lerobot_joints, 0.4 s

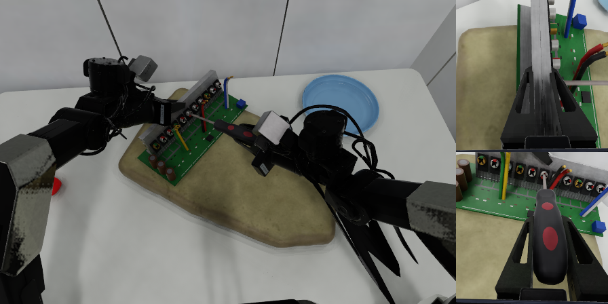R joints 32 104 -50 -36 17 -19, 371 -44 149, 63 72 -29, 78 -59 22, 26. L joints -18 123 -91 3 -31 -3, 485 85 106, 49 -70 -52, -62 -70 35, 16. Camera 62 6 646, 48 -4 -88, -7 -100 0
{"right_j1.pos": 31.8, "right_j2.pos": 103.8, "right_j3.pos": -50.2, "right_j4.pos": -35.8, "right_j5.pos": 16.6, "right_j6.pos": -18.6, "right_grip.pos": 27, "left_j1.pos": -18.3, "left_j2.pos": 123.4, "left_j3.pos": -90.5, "left_j4.pos": 2.6, "left_j5.pos": -30.9, "left_j6.pos": -3.1, "left_grip.pos": 17}

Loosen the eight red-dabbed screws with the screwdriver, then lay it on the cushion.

{"right_j1.pos": 30.6, "right_j2.pos": 103.9, "right_j3.pos": -52.7, "right_j4.pos": -30.6, "right_j5.pos": 19.0, "right_j6.pos": -70.5, "right_grip.pos": 0, "left_j1.pos": -18.6, "left_j2.pos": 123.9, "left_j3.pos": -92.0, "left_j4.pos": 5.3, "left_j5.pos": -31.6, "left_j6.pos": -2.4, "left_grip.pos": 0}
